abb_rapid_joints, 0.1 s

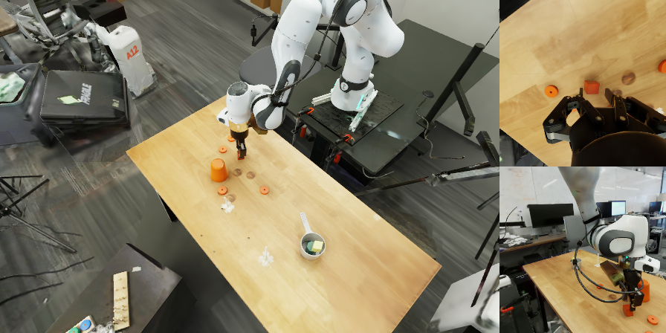R joints -1 38 -9 -122 14 159 4, 547 -110 46, 0 0 -100, 43 90 0, 58. Camera 1015 536 1042, -37 -45 -81, -78 62 0
MoveAbsJ [-0.7,38.0,-9.1,-121.8,14.1,159.0,3.9], vmax, fine, tool0;
g_MoveTo 57.8;

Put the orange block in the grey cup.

MoveAbsJ [-1.2,40.0,-8.6,-120.8,14.4,160.0,3.6], vmax, fine, tool0;
